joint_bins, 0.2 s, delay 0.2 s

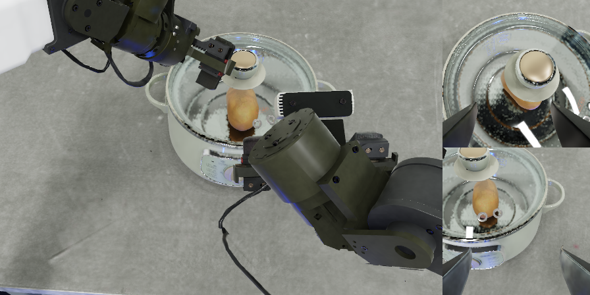R joints 61 68 55 -39 40 38, 250 -101 208, 78 9 -63, 13 -99 2, 74. L joints -36 96 85 -37 0 -4, 377 29 217, 51 -40 -76, -54 -84 8, 63. Camera -37 -32 625, 55 5 -83, 9 -100 0

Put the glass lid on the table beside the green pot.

118 124 127 127 119 120 216 126 135 130 134 128 130 184
